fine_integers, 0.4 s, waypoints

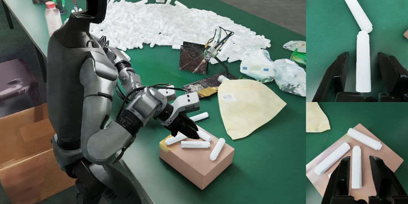R 197 -293 120, 64 -40 -65, -53 -85 1, 27. L 251 -115 15, 65 -39 -65, -51 -86 0, 40. Camera -211 -748 693, 40 68 -61, 86 -51 0
19651,-29332,11950,25591,-7199,11709,2663,25104,-11496,1539,25707,-7124,11856,4047

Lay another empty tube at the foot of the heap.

19721,-29243,11956,25636,-7215,11766,2665,25132,-11425,1227,25727,-7140,11796,1012
